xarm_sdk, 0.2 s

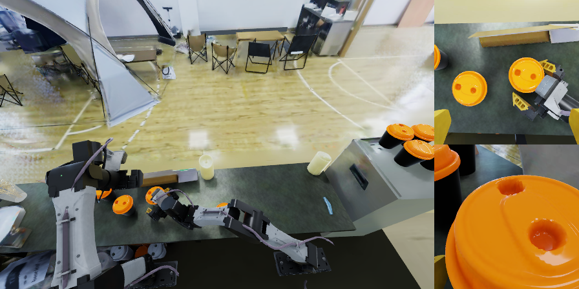R 286 309 51, 55 75 -36, 81 -59 0, 94. L 268 358 296, 45 0 -89, 1 -100 0, 94. Camera -61 28 850, 65 -3 -76, -7 -100 -2
right.set_servo_cartesian([286.3, 309.2, 50.7, 179.8, -69.0, 53.9])
right.set_gripper_position(846)
left.set_servo_cartesian([268.3, 358.0, 296.3, -179.9, -26.9, 0.4])
left.set_gripper_position(850)

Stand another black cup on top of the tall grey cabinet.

right.set_servo_cartesian([292.4, 308.6, 43.2, 179.4, -68.4, 55.0])
right.set_gripper_position(850)
left.set_servo_cartesian([268.4, 358.0, 296.4, -179.9, -27.0, 0.3])
